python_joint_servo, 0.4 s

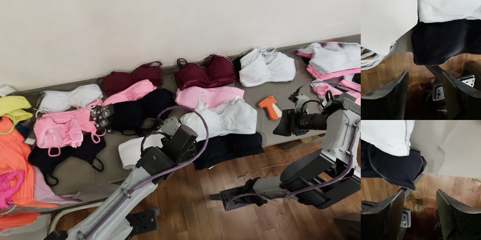R joints -54 91 80 -74 -31 -51, 209 -434 155, 45 24 -86, 2 -97 -26, 48. L joints -53 81 69 -46 -10 -57, 208 -28 170, 46 -33 -83, 2 -93 38, 49. Camera 51 31 802, 42 -10 -90, -22 -97 0
right.servo_j([-0.950, 1.583, 1.389, -1.298, -0.536, -0.885])
right.gripper.move(0.048)
left.servo_j([-0.932, 1.408, 1.212, -0.801, -0.173, -0.987])
left.gripper.move(0.049)

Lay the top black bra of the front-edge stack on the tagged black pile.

right.servo_j([-0.960, 1.658, 1.344, -1.284, -0.611, -0.892])
right.gripper.move(0.049)
left.servo_j([-0.999, 1.489, 1.178, -0.706, -0.225, -1.053])
left.gripper.move(0.050)
